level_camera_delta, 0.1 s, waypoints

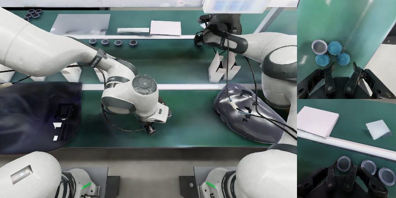R 363 682 811, -11 91 40, 97 1 25, 53. L -13 671 197, 0 100 -5, 49 -4 -87, 69. Camera 704, 0 89 46, 100 0 0

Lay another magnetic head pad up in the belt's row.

R498501507503500500460 L510520508503498498501
